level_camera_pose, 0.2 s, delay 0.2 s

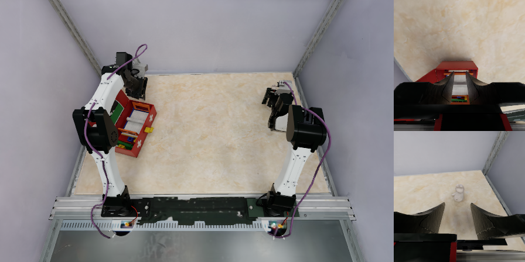R 380 804 656, 17 15 97, 99 0 -17, 69. L -297 743 608, 12 88 45, 96 0 -27, 30. Camera 862, -2 88 48, 100 3 0
R595701414517515597599500483069 L426686402512588545596500473030

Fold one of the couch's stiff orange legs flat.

R595701414517515597599500483070 L426694402511590541596501473030
